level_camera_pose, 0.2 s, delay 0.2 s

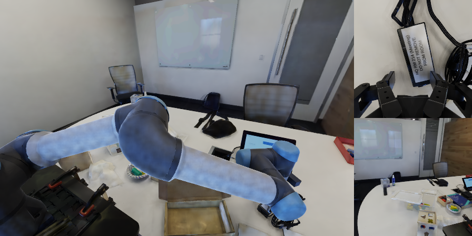R 361 618 381, -1 100 0, 27 0 -96, 60. Camera 664, -1 46 89, 100 3 0
R590654345499600500527500404060

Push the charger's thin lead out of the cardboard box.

R587634346500600499526499403050
